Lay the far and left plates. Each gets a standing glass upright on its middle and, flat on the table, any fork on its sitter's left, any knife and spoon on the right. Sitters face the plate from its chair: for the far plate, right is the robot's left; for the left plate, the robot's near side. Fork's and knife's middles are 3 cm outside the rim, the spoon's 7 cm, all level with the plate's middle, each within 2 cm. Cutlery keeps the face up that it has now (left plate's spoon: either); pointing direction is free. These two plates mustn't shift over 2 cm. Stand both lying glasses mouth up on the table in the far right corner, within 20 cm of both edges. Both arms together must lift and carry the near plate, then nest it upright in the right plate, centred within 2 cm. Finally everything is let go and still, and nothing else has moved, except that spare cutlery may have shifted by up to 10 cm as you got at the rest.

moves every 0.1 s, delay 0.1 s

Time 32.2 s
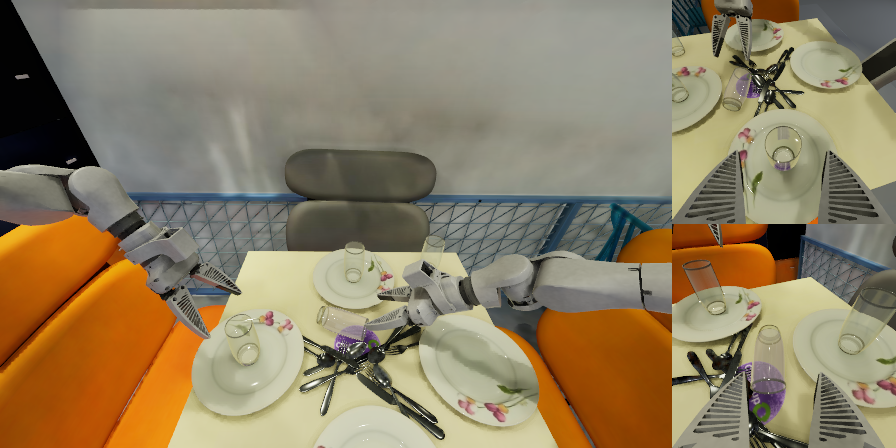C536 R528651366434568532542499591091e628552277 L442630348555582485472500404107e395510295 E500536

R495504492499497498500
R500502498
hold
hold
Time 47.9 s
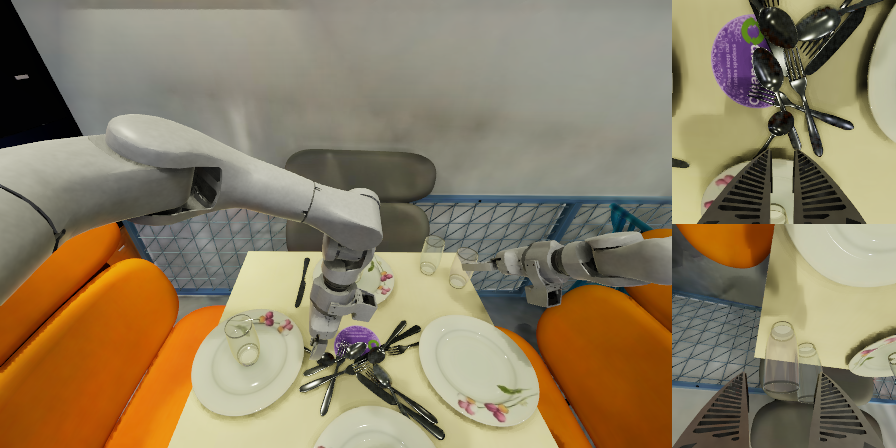C536 R608638398482569570403500475091e634539264 L489660343477597498505499400028e457522325 E500536

L508492462501471499500
L504492474501478500500e501486499
L501492487501486501500e503487499
L502494501502494500500
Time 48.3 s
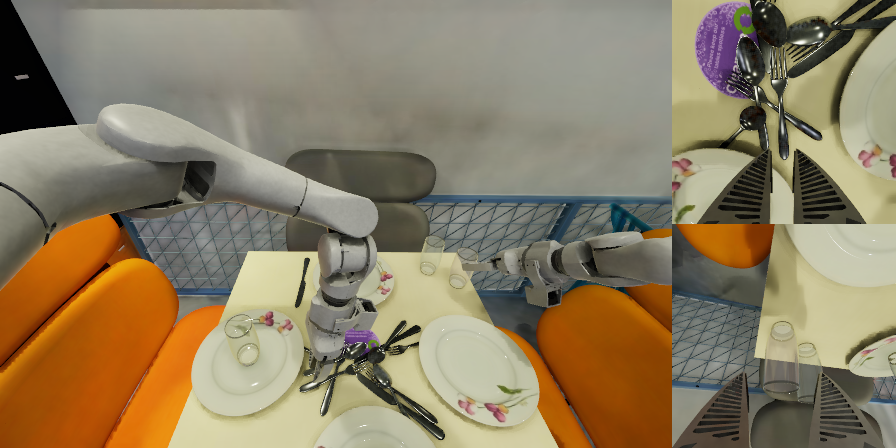C536 R608638398482569570403500475091e634539264 L491659330480598492532499405028e456520325 E500536

L501498501
hold
hold
hold
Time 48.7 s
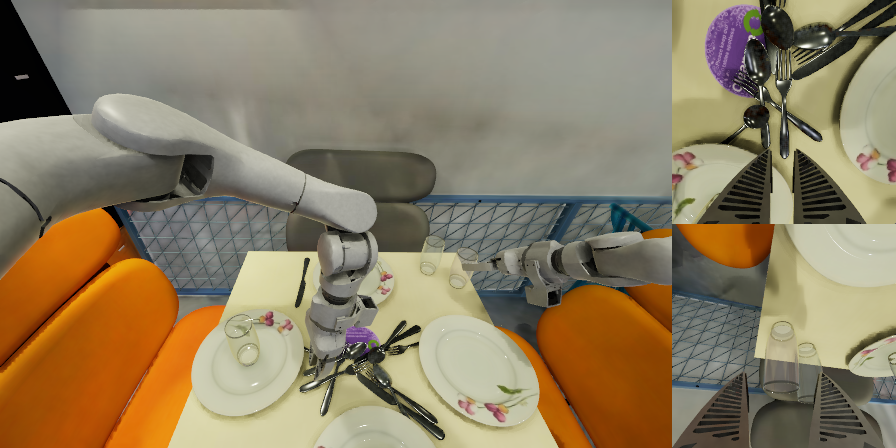C536 R608638398482569570403500475091e634539264 L491658331481598493535500406028e456518324 E500536

hold
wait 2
L501514499
L501528498
L501531497499499500500e516514500
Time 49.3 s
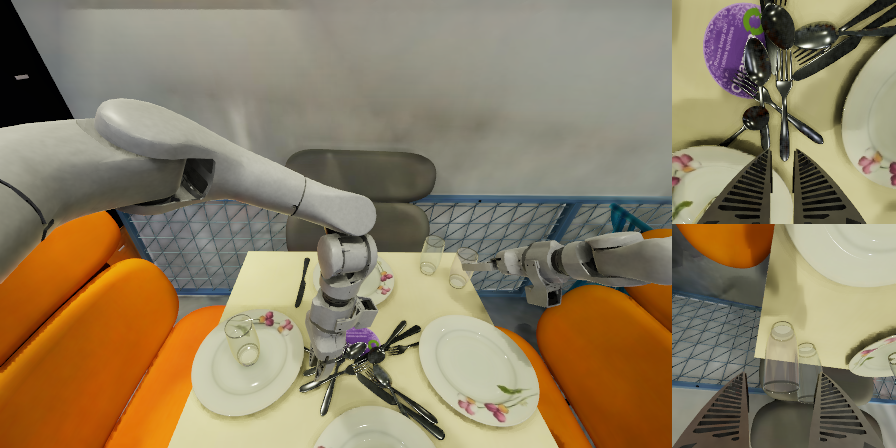C536 R608638398482569570403500475091e634539264 L491661331481598493535500406028e457520324 E500536

L502527497e518510499
L505517503
L503513501
L501507499
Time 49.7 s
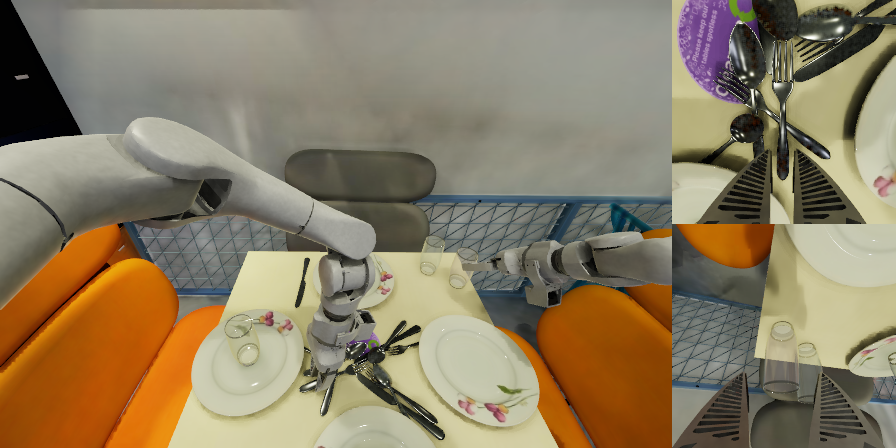C536 R608638398482569570403500475091e634539264 L492670330481598492536499407028e461524324 E500536

L501503499e507498499
Le506497499
hold
hold
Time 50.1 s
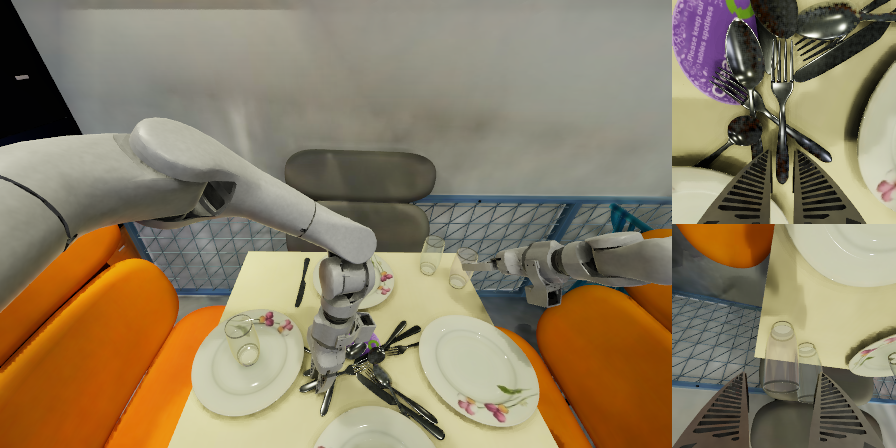C536 R608638398482569570403500475091e634539264 L492672330481598492536499407028e463524324 E500536

hold
L501500500500500500495
L501500500500500500495
L501501500500500500494
L500501500500500500494
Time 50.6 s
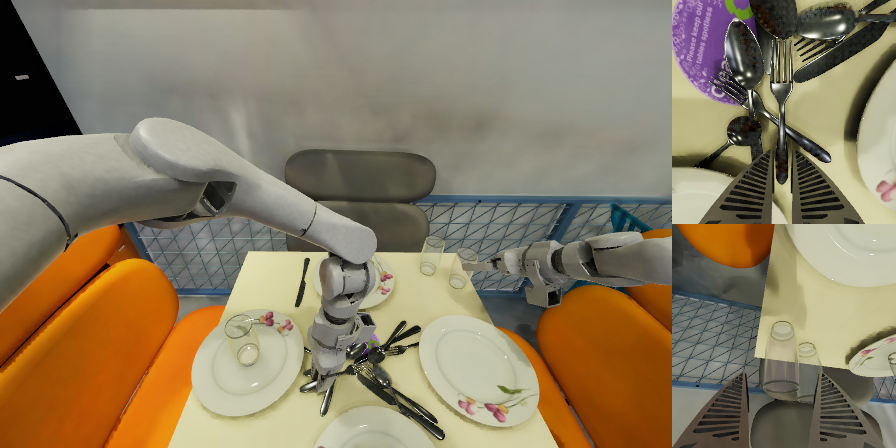C536 R608638398482569570403500475091e634539264 L492672330481598492536499407022e463524324 E500536

L500500500500500500494
L500500500500500500494
L500500500500500500494
L500500500500500500495
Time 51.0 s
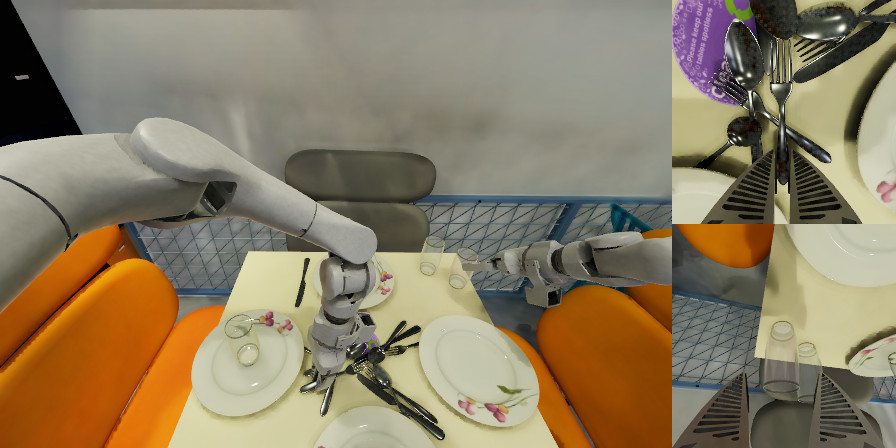C536 R608638398482569570403500475091e634539264 L492672330481598492536499407016e463524324 E500536

L500500500500500500495
L500491500500500500507
L500482500
L499473501
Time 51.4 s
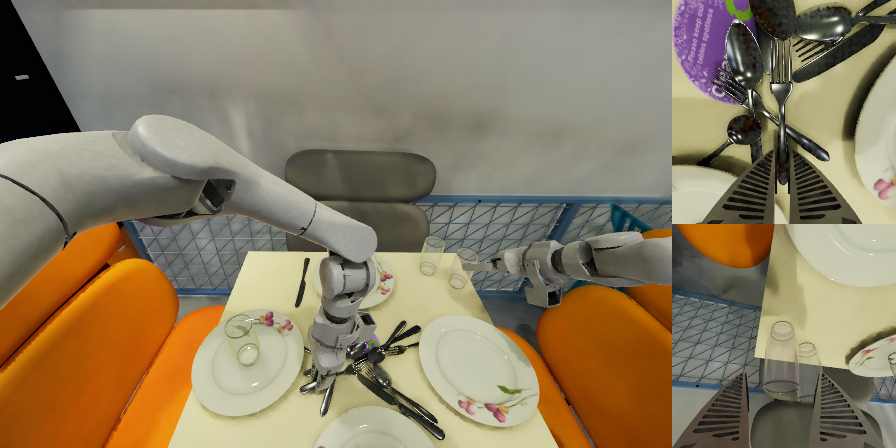C536 R608638398482569570403500475091e634539264 L492670330481598492536499407016e463522324 E500536

L499467502e501469496
L499478503e504477496
L501491505
hold
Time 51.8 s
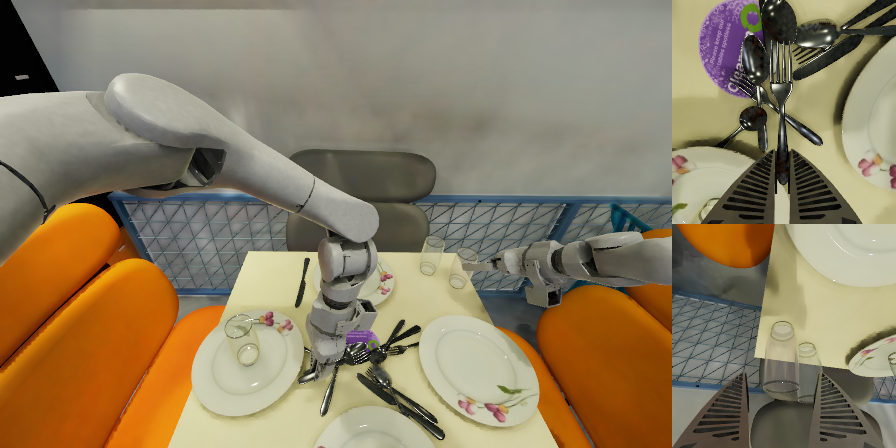C536 R608638398482569570403500475091e634539264 L492661330481598492536500407016e462514323 E500536

hold
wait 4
L491495519500503500500
L483491538500506500500
L472488553500507501500
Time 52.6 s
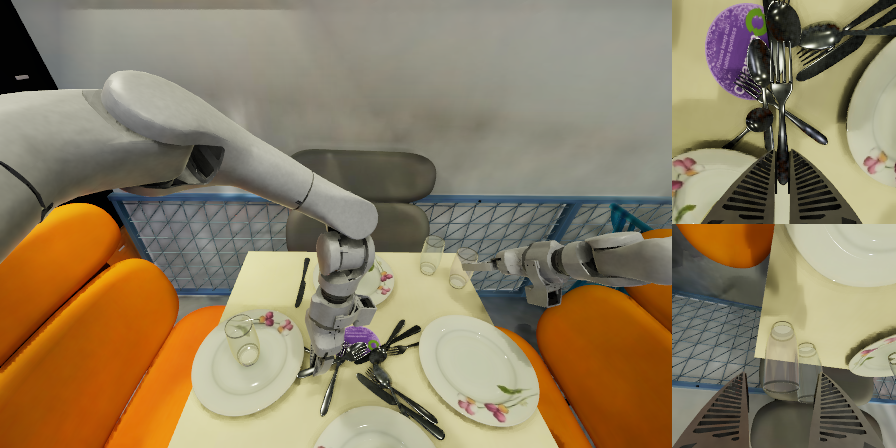C536 R608638398482569570403500475091e634539264 L490659335481598493532499405016e462513323 E500536

L467487556500507501500e499488498
L462488558500507501500e502486497
L464488563502509499500
L459494556501509499500
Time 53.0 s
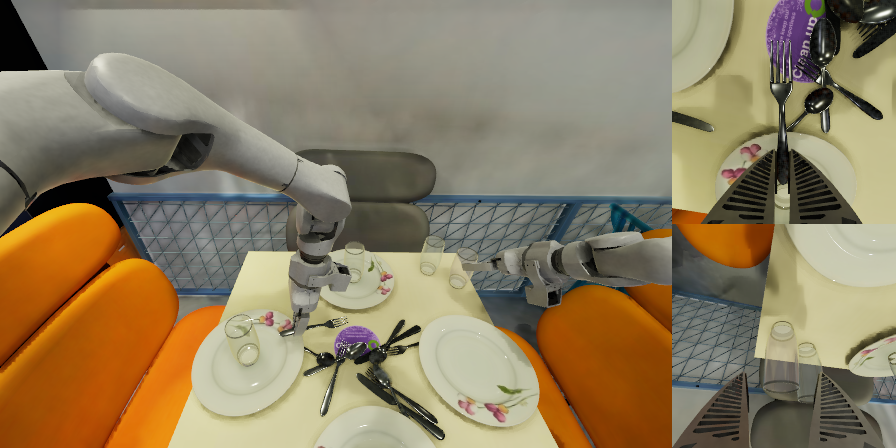C536 R608638398482569570403500475091e634539264 L478656355479598494523499403016e460511323 E500536

L455497552501509499500
L449504545501509499500
L444510538501508499500
L443517531500508499500
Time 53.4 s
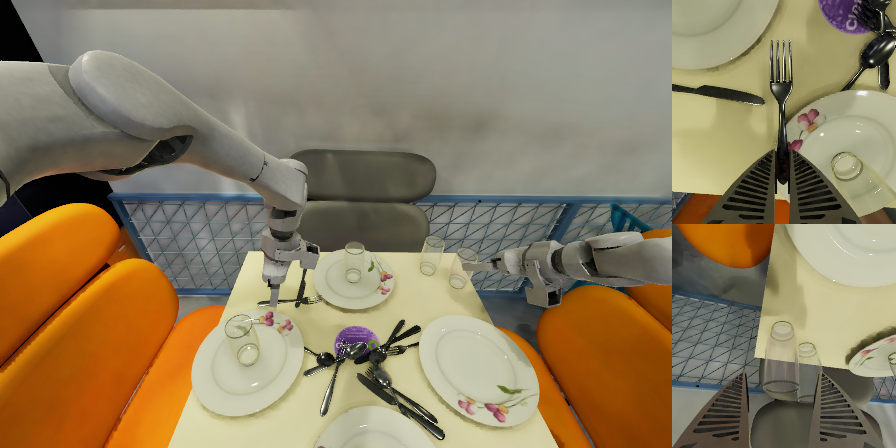C536 R608638398482569570403500475091e634539264 L459655376479598498509500400016e456512323 E500536

L444521528500508500500
L462528517500505500500e483533503
L479533508e490535502
L489529499
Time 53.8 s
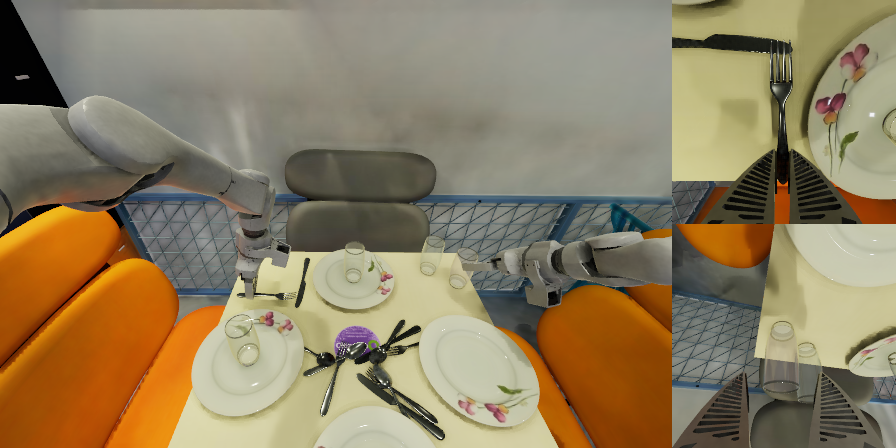C536 R608638398482569570403500475091e634539264 L438664389479598501498500400016e449522325 E500536

L496521498
L501510500
L501504501
hold
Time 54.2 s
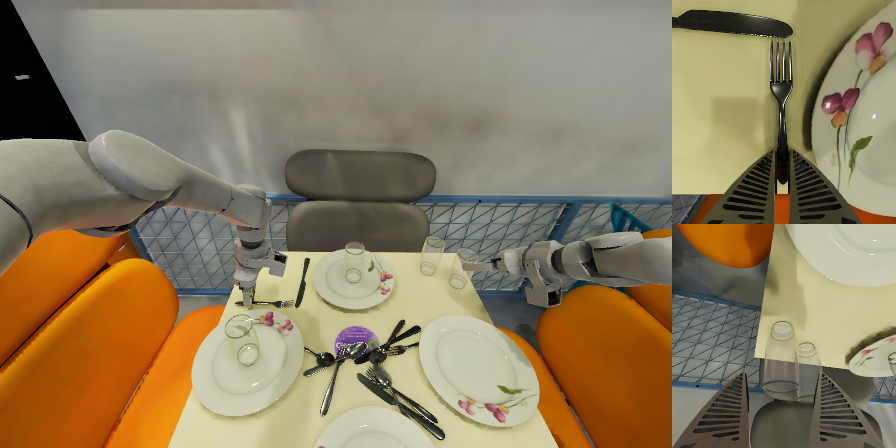C536 R608638398482569570403500475091e634539264 L436671388479598500499499400016e449530325 E500536

hold
hold
L500499501500501500514
L500499501500501500514
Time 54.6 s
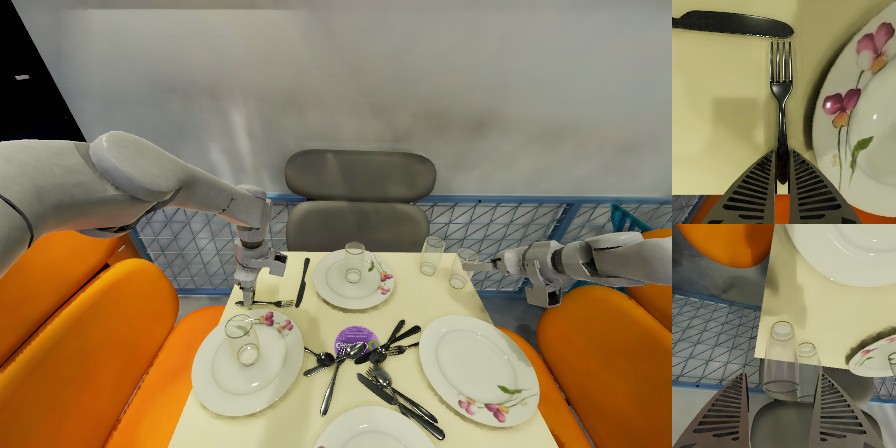C536 R608638398482569570403500475091e634539264 L437671389479598500498499400018e449530325 E500536

L500491500500500500510
L500482500
L514471494501497500500
L528466487501495499500
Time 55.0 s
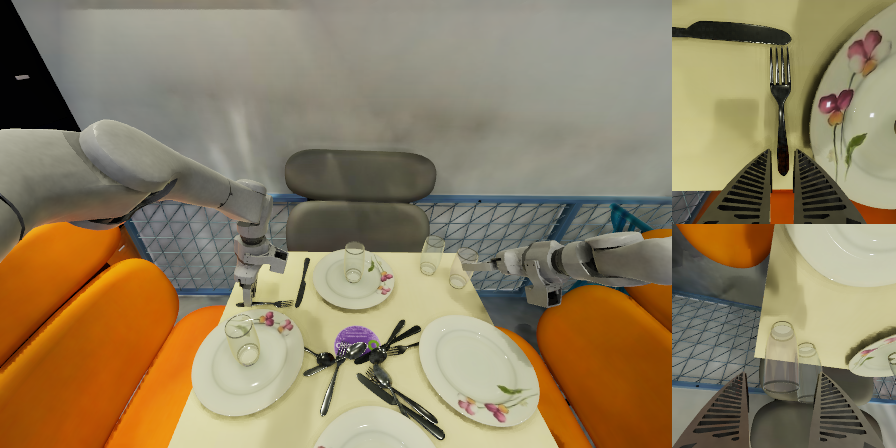C536 R608638398482569570403500475091e634539264 L438667388479598500498499400029e449526325 E500536

L547475480501493498500
L558487475500491498500
L562495470500490499500
L562497470500491499500e512503501
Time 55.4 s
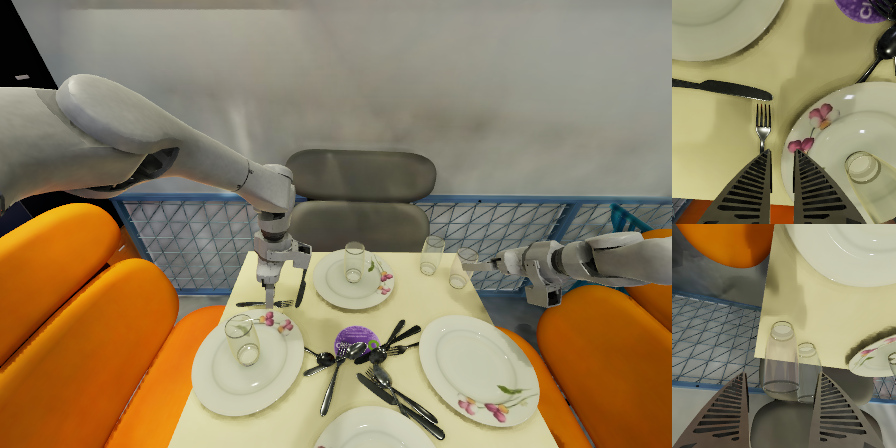C536 R608638398482569570403500475091e634539264 L459659379483599498510500400029e451516324 E500536

L560498468500491499500e512508501
L557502465499490499500
L559501465499491499500
L560500467500491499500
